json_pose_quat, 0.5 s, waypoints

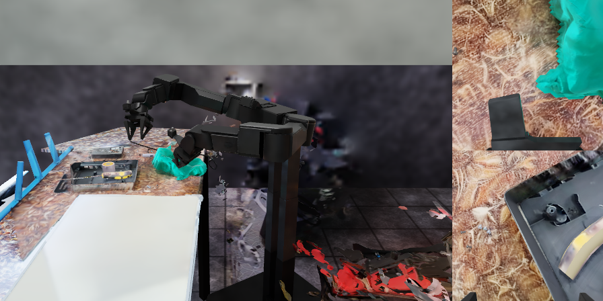R 646 -160 168, 43 51 -74, 60 -77 -19, 54. L 544 39 102, 4 -59 -80, -92 -34 21, 40. Base. Camera 1240 1410 709, -51 -79 -34, -84 55 0
{"right": {"position": [0.646, -0.160, 0.168], "rotation": [0.197, -0.893, -0.272, -0.300], "gripper": 0.054}, "left": {"position": [0.544, 0.039, 0.102], "rotation": [0.251, 0.797, -0.516, 0.189], "gripper": 0.040}, "base": [0.000, 0.000, 0.000]}

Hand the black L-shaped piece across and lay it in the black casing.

{"right": {"position": [0.570, -0.108, 0.208], "rotation": [0.322, -0.749, -0.405, -0.414], "gripper": 0.049}, "left": {"position": [0.516, 0.038, 0.144], "rotation": [0.400, 0.642, -0.577, 0.308], "gripper": 0.037}}
